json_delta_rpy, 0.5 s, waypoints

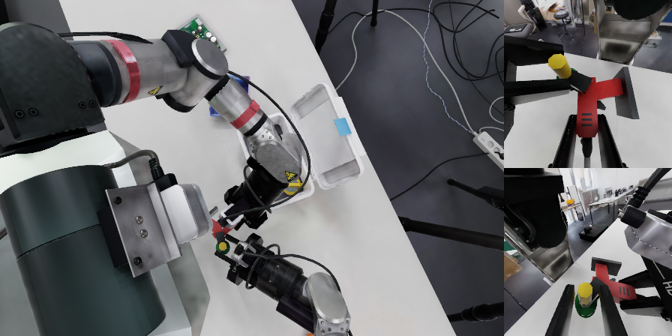R 91 -70 174, -60 73 -33, 80 56 -21, 33. L 133 -20 125, -71 -32 -62, -35 93 -8, 26. Camera 182 -23 918, 6 14 -99, 91 -40 0

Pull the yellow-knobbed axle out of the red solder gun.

{"right": {"position": {"x": -2.9, "y": 1.9, "z": 2.9}, "rotation": {"roll": 0.3, "pitch": 0.0, "yaw": 0.1}, "grip": 0.00}, "left": {"position": {"x": -0.3, "y": -0.2, "z": -0.1}, "rotation": {"roll": 0.0, "pitch": 0.0, "yaw": -0.1}, "grip": 0.00}}
